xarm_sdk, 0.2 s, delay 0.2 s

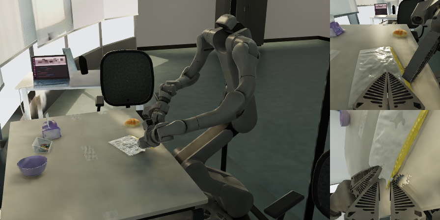R 455 41 27, 51 58 -64, -44 -47 -77, 30. L 513 49 19, 11 -83 -55, -99 -12 -2, 0. Camera 976 1682 834, -33 -88 -34, -94 35 0
right.set_servo_cartesian([454.9, 41.4, 27.1, -129.9, 0.7, -42.0])
right.set_gripper_position(212)
left.set_servo_cartesian([513.3, 49.2, 19.4, -178.2, -56.5, -84.8])
left.set_gripper_position(0)

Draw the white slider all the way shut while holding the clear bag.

right.set_servo_cartesian([463.9, 21.5, 27.1, -129.6, 0.5, -42.1])
right.set_gripper_position(208)
left.set_servo_cartesian([509.3, 53.0, 8.6, -179.9, -55.4, -83.1])
